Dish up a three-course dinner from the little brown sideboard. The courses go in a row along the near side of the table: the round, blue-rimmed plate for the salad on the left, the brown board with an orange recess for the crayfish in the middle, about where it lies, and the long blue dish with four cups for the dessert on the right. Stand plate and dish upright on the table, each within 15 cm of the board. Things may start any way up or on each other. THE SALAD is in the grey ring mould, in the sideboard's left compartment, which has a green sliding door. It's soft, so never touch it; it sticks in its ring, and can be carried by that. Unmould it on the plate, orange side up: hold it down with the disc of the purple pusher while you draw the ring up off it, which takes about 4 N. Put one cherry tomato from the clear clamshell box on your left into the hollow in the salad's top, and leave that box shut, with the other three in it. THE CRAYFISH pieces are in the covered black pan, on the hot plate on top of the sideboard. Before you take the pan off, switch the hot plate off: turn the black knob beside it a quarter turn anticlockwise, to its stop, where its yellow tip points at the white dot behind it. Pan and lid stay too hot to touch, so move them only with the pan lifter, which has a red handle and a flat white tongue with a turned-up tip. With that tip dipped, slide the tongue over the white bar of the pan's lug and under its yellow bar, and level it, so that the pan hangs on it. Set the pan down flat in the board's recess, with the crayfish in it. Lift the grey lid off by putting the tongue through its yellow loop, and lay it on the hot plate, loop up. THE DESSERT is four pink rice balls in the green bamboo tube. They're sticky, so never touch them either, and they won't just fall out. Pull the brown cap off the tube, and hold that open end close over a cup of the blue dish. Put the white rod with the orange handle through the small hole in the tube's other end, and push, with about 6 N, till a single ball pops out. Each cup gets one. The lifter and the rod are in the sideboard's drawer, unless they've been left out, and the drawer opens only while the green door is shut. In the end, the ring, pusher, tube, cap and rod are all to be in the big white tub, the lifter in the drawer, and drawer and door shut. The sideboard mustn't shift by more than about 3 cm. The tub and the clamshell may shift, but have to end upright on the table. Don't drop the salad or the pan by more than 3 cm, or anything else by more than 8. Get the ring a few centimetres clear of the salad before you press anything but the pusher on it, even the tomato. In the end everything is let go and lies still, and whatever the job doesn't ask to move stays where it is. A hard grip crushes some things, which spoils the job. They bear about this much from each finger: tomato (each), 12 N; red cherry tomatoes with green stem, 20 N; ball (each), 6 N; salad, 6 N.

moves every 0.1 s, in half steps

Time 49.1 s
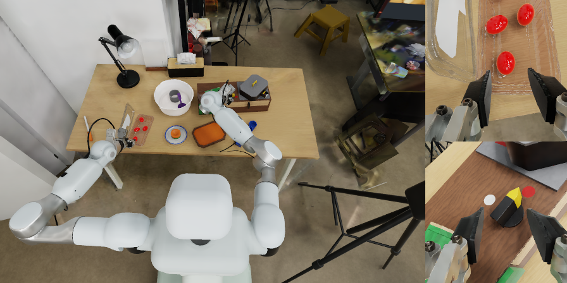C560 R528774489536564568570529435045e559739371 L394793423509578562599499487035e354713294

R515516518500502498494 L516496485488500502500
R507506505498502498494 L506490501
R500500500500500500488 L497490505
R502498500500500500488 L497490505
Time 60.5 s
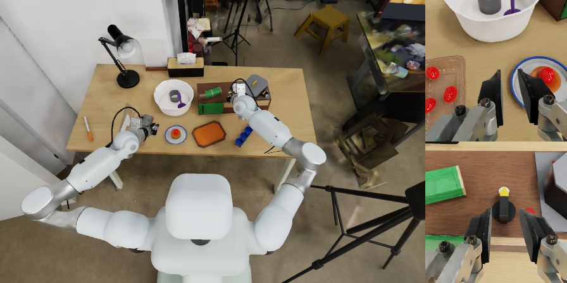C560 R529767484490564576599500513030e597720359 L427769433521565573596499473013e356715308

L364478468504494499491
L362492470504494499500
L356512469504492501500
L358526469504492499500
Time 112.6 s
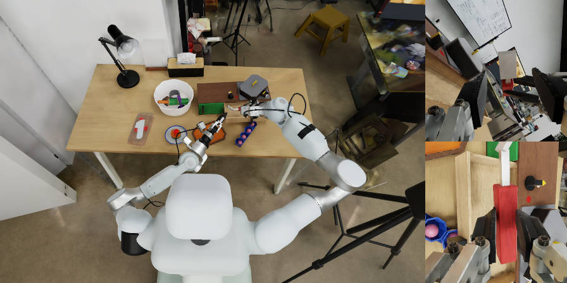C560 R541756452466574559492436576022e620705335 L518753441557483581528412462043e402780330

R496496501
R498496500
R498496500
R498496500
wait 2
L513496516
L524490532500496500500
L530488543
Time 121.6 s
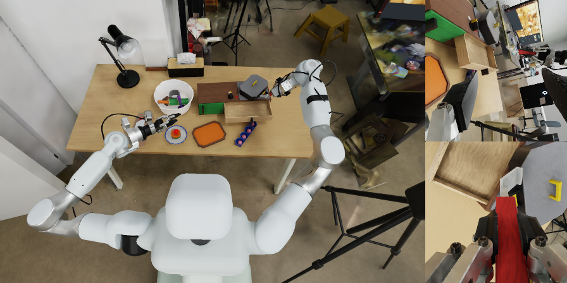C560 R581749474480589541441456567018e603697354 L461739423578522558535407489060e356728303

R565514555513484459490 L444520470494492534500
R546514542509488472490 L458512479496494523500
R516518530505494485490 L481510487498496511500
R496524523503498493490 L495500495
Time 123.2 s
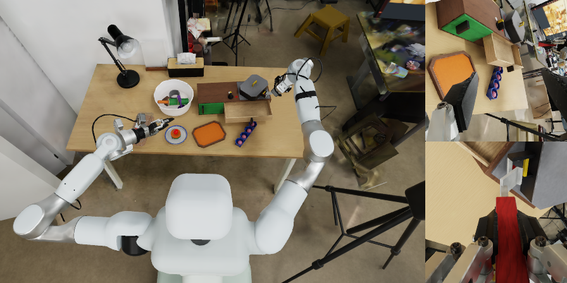C560 R587755484494588546429464560018e596697359 L454741420572534561548412492060e354719296

R496506499
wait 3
R500502500
R498504500
R498506502500498498490
R496508503
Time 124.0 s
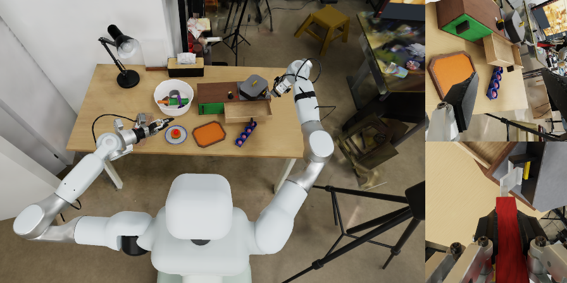C560 R586756484495588546428464560018e597697359 L454741420572534561548412492060e354719296

R496510501
R496512501
R496512503
R496512503
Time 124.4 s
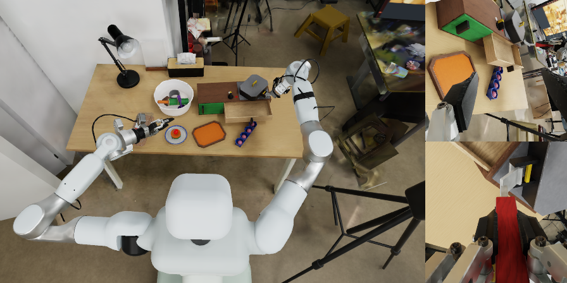C560 R586758484495589546428465559018e596698359 L454741420572534561548412492060e354719296

R496508501
R498504500
hold
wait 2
R494504503
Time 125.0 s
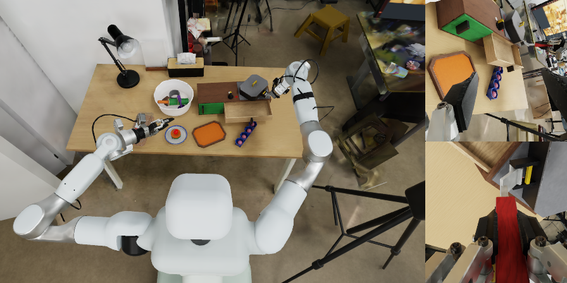C560 R586759484495589546428465560018e596698359 L454741420572534561548412492060e354719296

R493508505
R489510508
R491510508
R489510508503500506490
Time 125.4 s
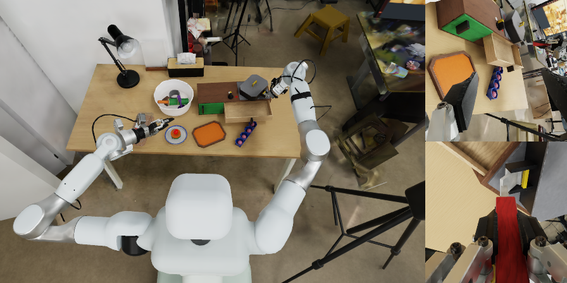C560 R584760486494588547428464559018e595699360 L454741420572534561548412492060e354719296

R491510508506500509490
R496506503505500505490
hold
R494498501
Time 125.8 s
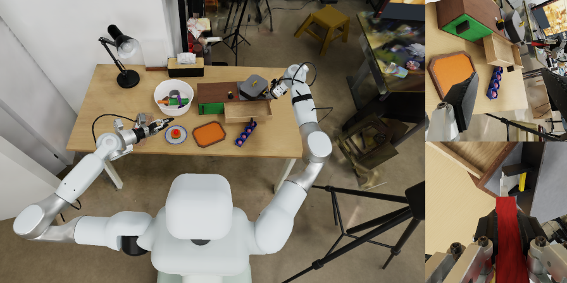C560 R583762486492587549429461558018e597700359 L454741420572534561548412492060e354719296

hold
hold
hold
R498502500508500513490
R498506500519498525490
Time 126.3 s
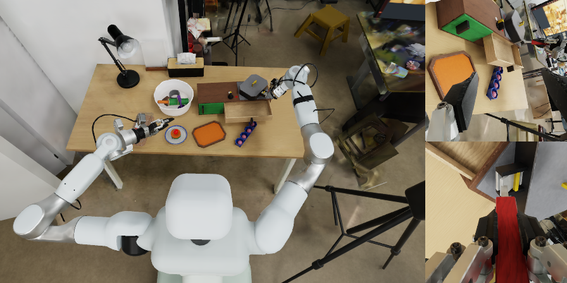C560 R582761487486584553431453556018e600702357 L454741420572534561548412492060e354719296

R513516492522500531490
R510516488524500532490
R504518489524500532490
R504518487524500530490
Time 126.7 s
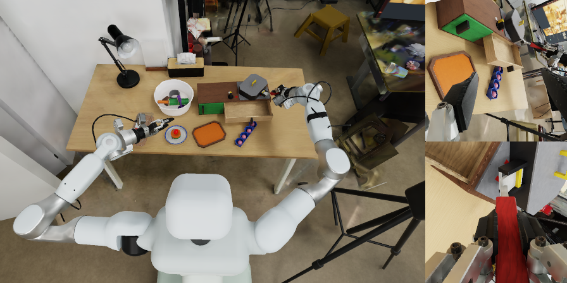C560 R585763486469567567445430545018e613709345 L454741420572534561548412492060e354719296

R504518489524498530490
R504518489524498530490
R504512491516500521490
R503502493510500512490
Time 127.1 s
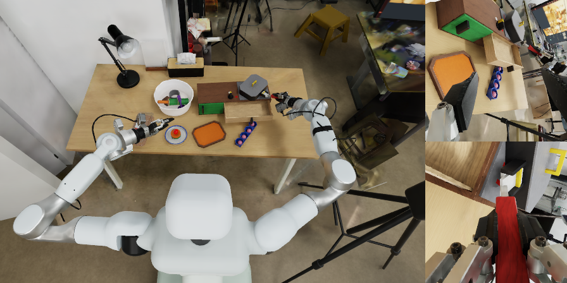C560 R586766484458551575458416534018e619715338 L454741420572534561548412492060e354719296

R498472500507500507490
R498456500
R498444502
R497442505
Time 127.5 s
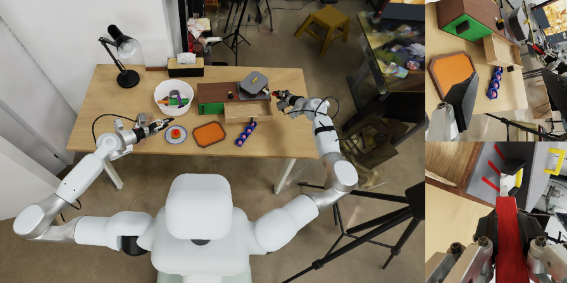C560 R586760484457549576460415533018e620714336 L454741420572534561548412492060e354719296

R498464502
R498480502
R498492500
R498492500
R498492500
R500492500
R500492502
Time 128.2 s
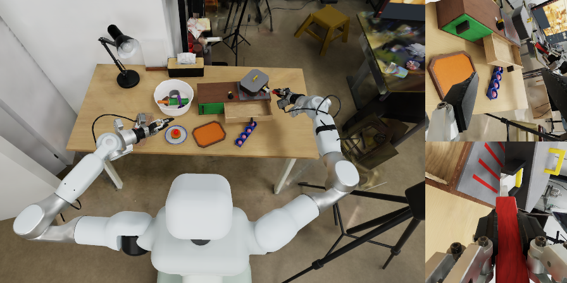C560 R586757484457549576460414533018e620714336 L454741420572534561548412492060e354719296

R500494502
hold
hold
hold
Re499470504
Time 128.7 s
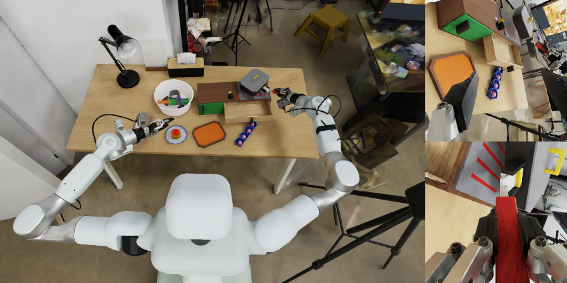C560 R586756484457548576461414532018e619712336 L454741420572534561548412492060e354719296

Re493440507
Re488428510
R506504499e484426513
R505488503e476420514
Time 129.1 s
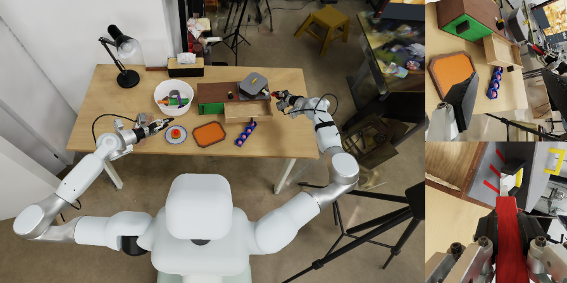C560 R585761483457551574459416534018e618702338 L454741420572534561548412492060e354719296

R504464509505502503490e471414517
R506458509507502503490e463408521
R513474506e452402525
R519478503e441394531
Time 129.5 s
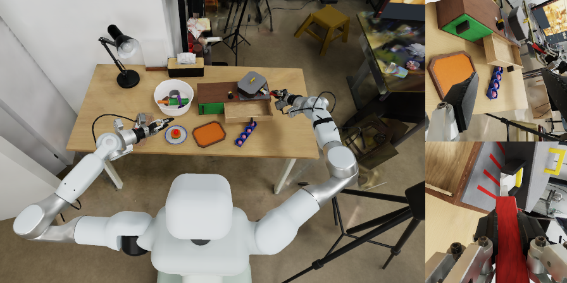C560 R582760484455551574459415534018e614695341 L454741420572534561548412492060e354719296

R523472504504504501490e426384538
R529468505506506501490e435396532
R538464505506508499490e441406525
R544460506506508499490e450418517
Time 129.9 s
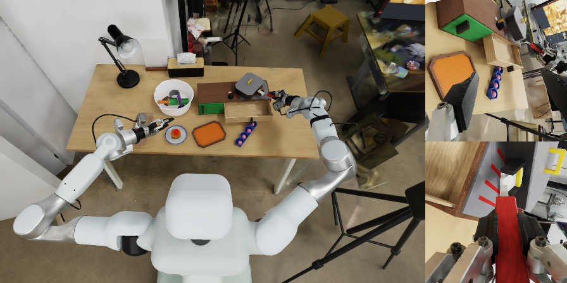C560 R580762483454551573460415534018e610690344 L454741420572534561548412492060e354719296

R548456508508508499490
R550454507508508499490
R546456508508508501490e472448505
R538460507506508501490e471450507
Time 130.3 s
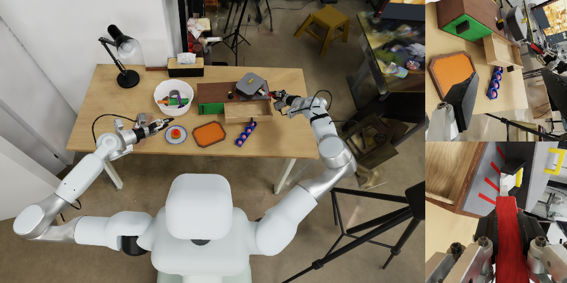C560 R580762483454551573460415534018e608686345 L454741420572534561548412492060e354719296

R540460507506508499490
R544456508508508499490
R544456508508508501490
R535474504504506499490
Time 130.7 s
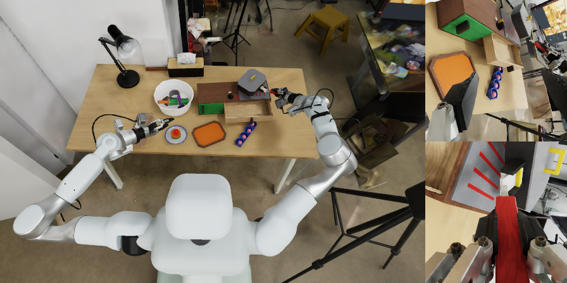C560 R583757485455548575461414532018e606683346 L454741420572534561548412492060e354719296

R526496497
R518502497
R510500500
R506500501
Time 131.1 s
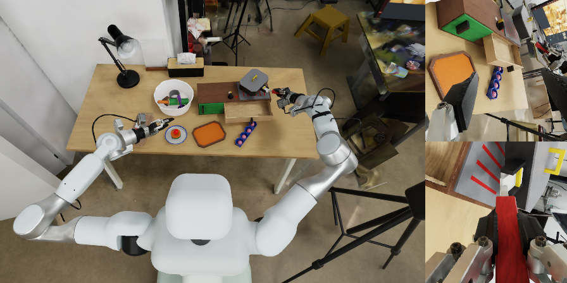C560 R585757484457549576460414533018e606681346 L454741420572534561548412492060e354719296

R504500499
hold
hold
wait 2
R470500471500506500490
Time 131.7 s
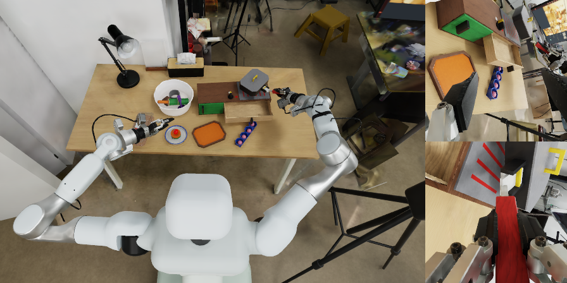C560 R586756484458549577460414533018e606680344 L454741420572534561548412492060e354719296

R439500442500510500490
R408502419496508503490
R404504416496508501490
R409502415498510500490
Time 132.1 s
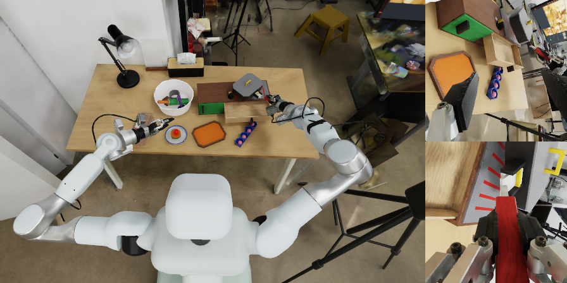C560 R572756471466549580463414536018e610672334 L454741420572534561548412492060e354719296

R409502415498510500490
R409504415496510501490
R408504417496508501490
R410502417498508500490
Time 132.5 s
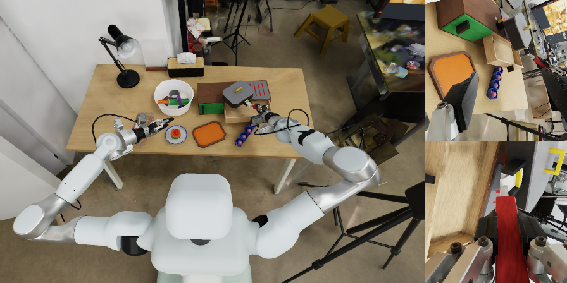C560 R556756455474550583467415541018e610666327 L454741420572534561548412492060e354719296

R408502419498508500490
R406498419498508500490
R406498419498508498490
R414498426500506498490
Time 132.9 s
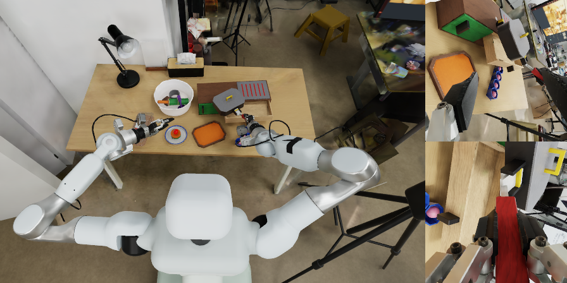C560 R541756440481551584471415545018e607663328 L454741420572534561548412492060e354719296

R421500433500504500490
R434502441498506500490e456472528
R437500446500504500490e444462530
R441496452502502498490
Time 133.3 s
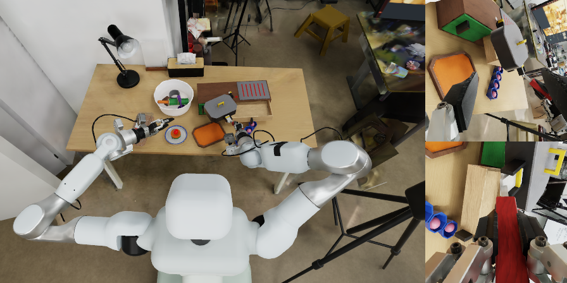C560 R529756429486551585474416547018e598657333 L454741420572534561548412492060e354719296

R442498451500504498490
R440502450500504498490e378428524
R441500452502504498490e378440520
R447522455501504496490
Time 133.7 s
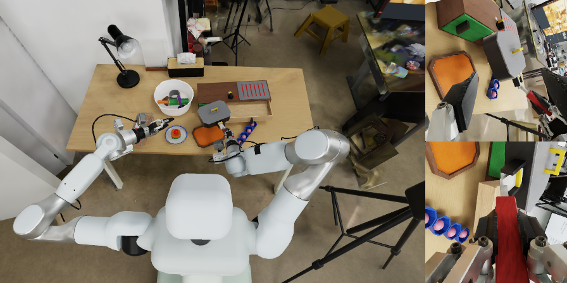C560 R519757420492552585477416549018e577647338 L454741420572534561548412492060e354719296

R450538460502502498490
R466568472e418522562
R481580483e416530562
R499586496
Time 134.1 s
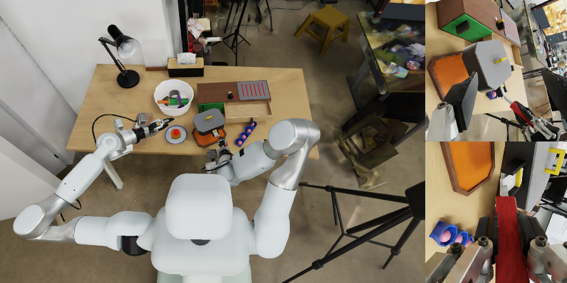C560 R513769415492551586477415548018e562651350 L454741420572534561548412492060e354719296

R502586502
R502580502e459560556
R502574500e462556548
R500558502
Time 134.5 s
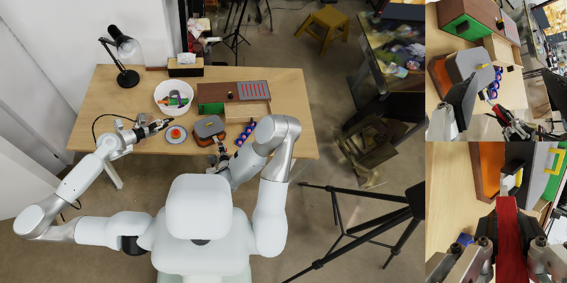C560 R514784415493551585477416549018e555662360 L454741420572534561548412492060e354719296

R500548502
R498526500
R498510500
hold
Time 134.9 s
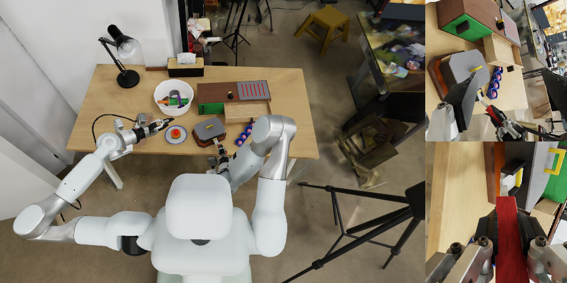C560 R514789415493552585477416549018e553667364 L454741420572534561548412492060e354719296

hold
hold
hold
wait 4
R502514500
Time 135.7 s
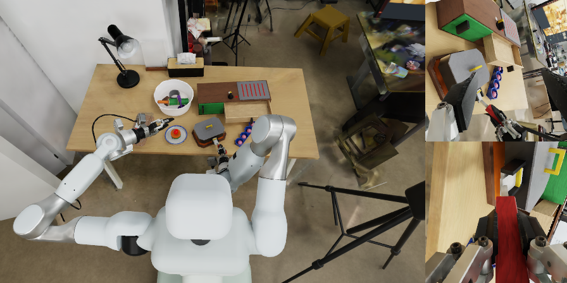C560 R514789415492551585477416549018e553667364 L454741420572534561548412492060e354719296

R502526502498500500490
R502530502
R500524502
R500514500e510518508
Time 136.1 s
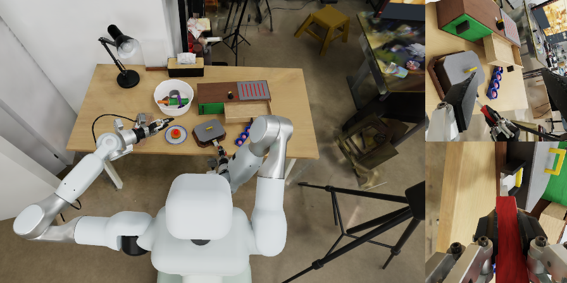C560 R514794416492552585477416549018e553671366 L454741420572534561548412492060e354719296

R500504500e511510504
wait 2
R502502498
R502502498
R502502498
hold
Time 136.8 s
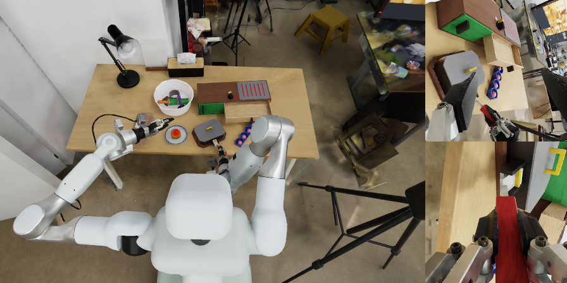C560 R514794416492552585477416549018e553671366 L454741420572534561548412492060e354719296

R496496503486502492490
R493492507473504485490
R490478514469502483490
R491474516469500483490
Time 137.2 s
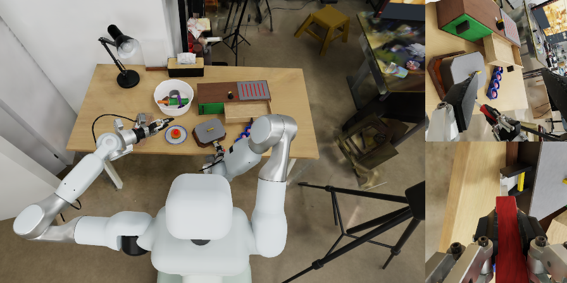C560 R513793416500569573470431565018e551660359 L454741420572534561548412492060e354719296

R493476518469500483490
R493478518467500484490
R495480517467502484490
R495478517467502484490
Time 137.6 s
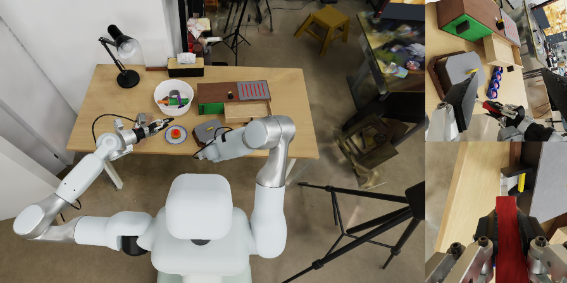C560 R512790418509584553462454580018e545650351 L454741420572534561548412492060e354719296

R497482515471500485490e496500499
R498486511477500488490
R496492509489500496490
R496496509
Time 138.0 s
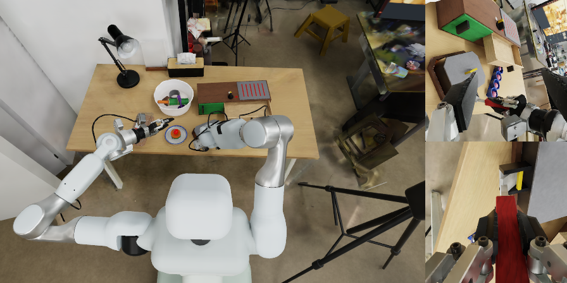C560 R511788420515590541460467585018e544650351 L454741420572534561548412492060e354719296

hold
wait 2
R503500493497504496490
R506496489497506492490
R504492489499502494490
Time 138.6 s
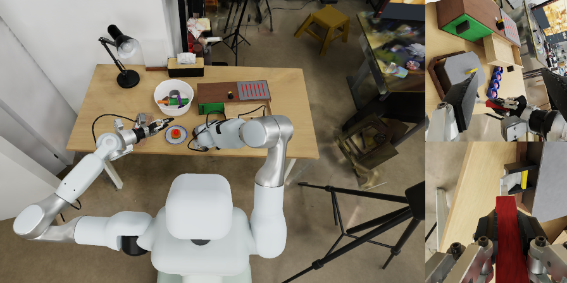C560 R512787418518590540461470587018e544650351 L454741420572534561548412492060e354719296

R504492489
R506488487
R506484487e521492492
R504478489e521490490
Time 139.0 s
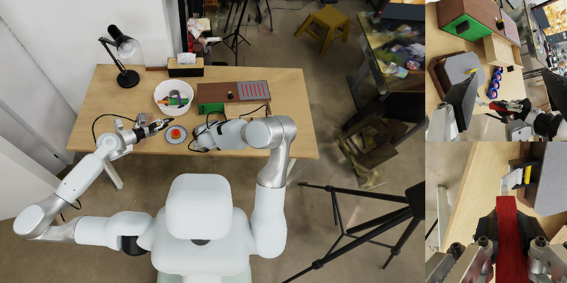C560 R513785416519590540460470587018e546649350 L454741420572534561548412492060e354719296

R502476489
R501484496
R502494498
hold
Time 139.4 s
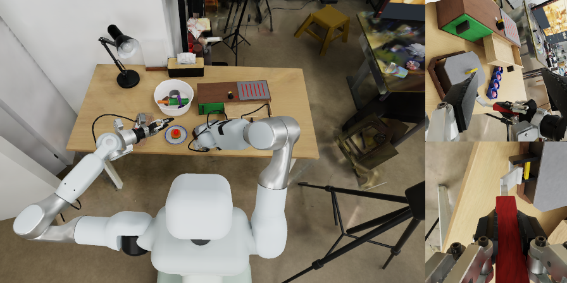C560 R514782415519590540460470587018e548647348 L454741420572534561548412492060e354719296

hold
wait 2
R500486502512498508490
R502472502525496516490
R497488507534496520490
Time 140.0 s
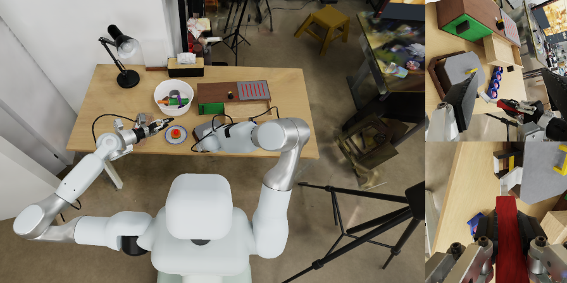C560 R513778418511584552462455581018e554647347 L454741420572534561548412492060e354719296

R486512515536498520490e519516515
R482532522532500519490e488530533
R484534533531498515490
R487532531522500510490
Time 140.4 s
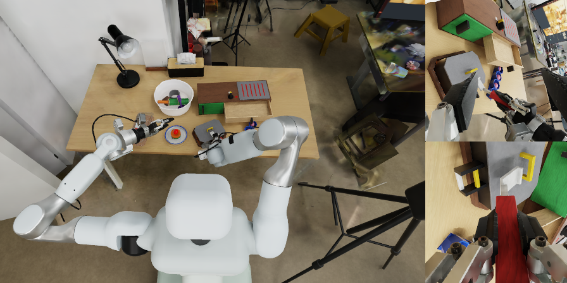C560 R509782425500570572469432566018e556653353 L454741420572534561548412492060e354719296

R491530520514502508490e471532532
R494514513507500503490e470510512
R501506506
R503502504
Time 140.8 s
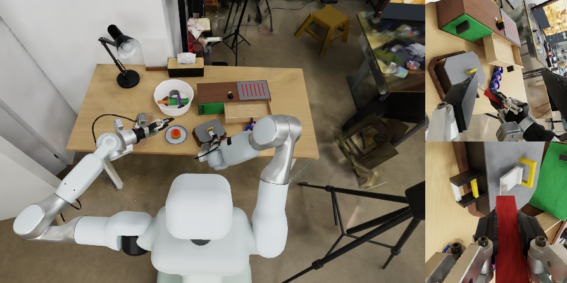C560 R508784427499567575470429563018e553656356 L454741420572534561548412492060e354719296

hold
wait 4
R495502515504500501490
R489504528511498502490
R487506531513498506490
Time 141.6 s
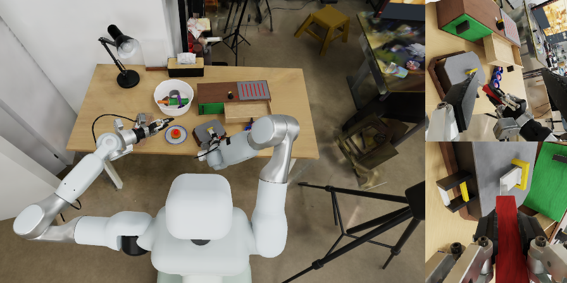C560 R507785430497563578471425559018e552659358 L454741420572534561548412492060e354719296

R489508526514500508490
R494504513518500511490e494532521
R502500500523500512490e500538524
R506490489513500506490
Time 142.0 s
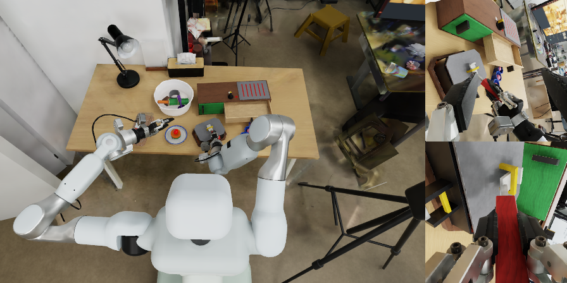C560 R506784433493551586476416548018e552664362 L454741420572534561548412492060e354719296

R502478489
R498458500
R496456501
R498458500
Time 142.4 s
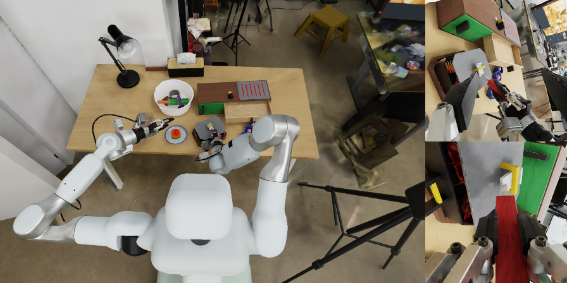C560 R506778432493551586476416548018e553660359 L454741420572534561548412492060e354719296

R498460498e495462470
R498474500e493474481
R500490500
hold
